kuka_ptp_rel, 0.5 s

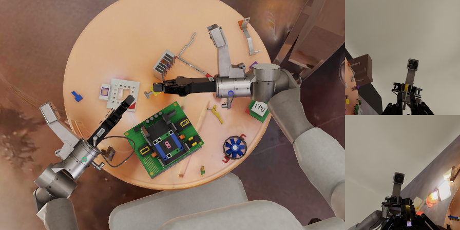R joints 9 19 -18 -67 46 33 62, 416 -26 288, 25 97 2, 50 -11 -86, 7. L joints 5 6 2 -73 -50 40 -59, 408 44 281, 50 -85 17, -31 1 95, 13. Camera 113 32 1304, 22 -7 -97, -30 -95 0

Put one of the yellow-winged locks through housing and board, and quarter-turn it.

R: PTP_REL {A1 13.58, A2 12.84, A3 -16.64, A4 -5.99, A5 -13.63, A6 -7.13, A7 7.04}
R: GRIP(0.0)
L: PTP_REL {A1 17.40, A2 2.73, A3 7.64, A4 -24.71, A5 9.52, A6 -7.96, A7 12.12}
L: GRIP(12.1)
